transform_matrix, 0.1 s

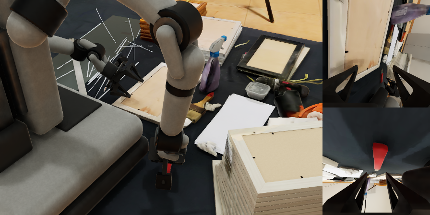R 193 -314 51, 55 24 -80, -40 92 0, 46. L 416 -28 74, 29 -76 -58, 20 -54 82, 89. Camera -512 -727 830, 68 43 -59, 53 -85 0
right matrix: -0.732 -0.402 0.550 0.193 -0.324 0.916 0.238 -0.314 -0.600 -0.004 -0.800 0.051; gripper: 0.046
left matrix: 0.936 0.199 0.289 0.416 0.351 -0.540 -0.765 -0.028 0.004 0.818 -0.576 0.074; gripper: 0.089

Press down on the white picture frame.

right matrix: -0.732 -0.401 0.551 0.193 -0.324 0.916 0.236 -0.314 -0.600 -0.005 -0.800 0.051; gripper: 0.048
left matrix: 0.934 0.201 0.296 0.412 0.358 -0.534 -0.766 -0.029 0.004 0.821 -0.570 0.068
